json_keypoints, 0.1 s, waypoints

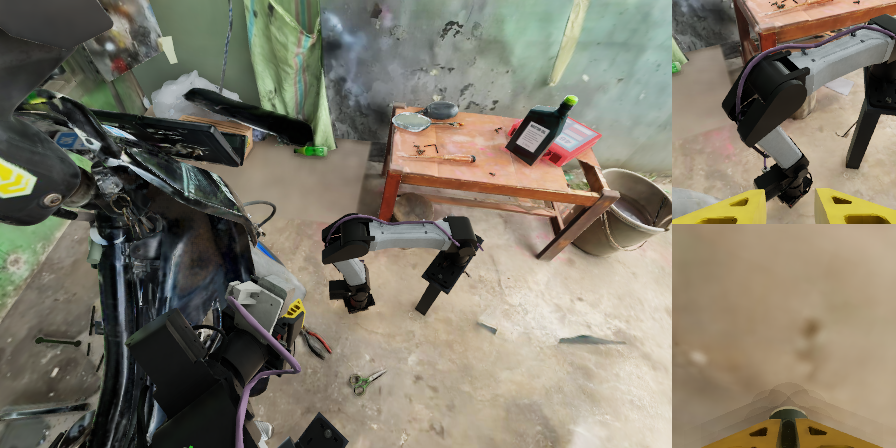R 182 -144 24, -2 -1 -100, -57 -82 2, 5. L 143 138 691, 17 -91 -38, -98 -18 0, 18. Camera -28 231 1151, 38 -45 -81, -76 -64 0
{"right": {"points": [185.0, -142.4, 143.8, 189.5, -133.5, 23.6, 175.4, -153.7, 24.1]}, "left": {"points": [123.6, 247.3, 736.6, 124.9, 134.9, 690.7, 162.1, 141.7, 690.5]}}

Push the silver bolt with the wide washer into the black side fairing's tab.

{"right": {"points": [196.3, -133.2, 154.3, 201.7, -123.7, 34.4, 190.3, -140.2, 34.3]}, "left": {"points": [122.9, 247.2, 736.5, 124.6, 134.7, 690.7, 161.7, 141.7, 690.4]}}
